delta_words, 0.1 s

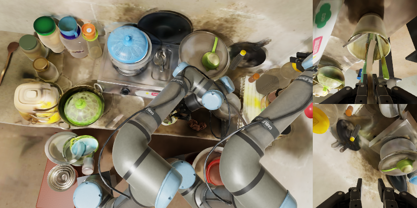R 622 702 406, -34 75 57, -83 5 -56, 33. L 185 1031 246, -63 73 -26, 49 11 -87, 12. Camera 1203, 11 96 27, 99 -11 0

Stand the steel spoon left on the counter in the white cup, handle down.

R right 0 close 1 L right 2 down 8 tipaway 0 close 12
